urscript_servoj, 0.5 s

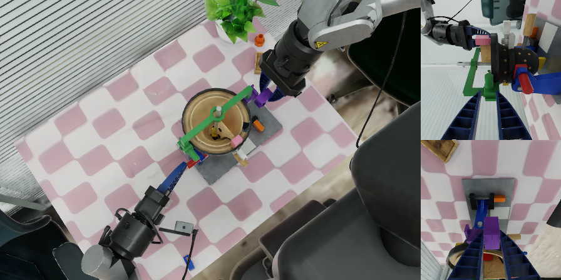R joints -89 -68 91 -107 79 -52 -129, 358 -116 185, 1 27 -96, -100 -6 -2, 24. L joints -8 50 -27 -71 159 69 -51, 337 160 174, 33 -94 1, 1 -1 -100, 23. Camera 153 208 1120, 20 -15 -97, -59 -81 0
servoj([-1.5603, -1.1829, 1.5827, -1.8741, 1.3767, -0.9106, -2.2470]) # right
rq_move(196) # right
servoj([-0.1443, 0.8727, -0.4741, -1.2342, 2.7746, 1.2091, -0.8917]) # left
rq_move(198) # left

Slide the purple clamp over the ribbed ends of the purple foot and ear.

servoj([-1.5494, -1.1858, 1.5785, -1.8620, 1.3704, -0.9001, -2.2597]) # right
rq_move(255) # right
rq_move(200) # left
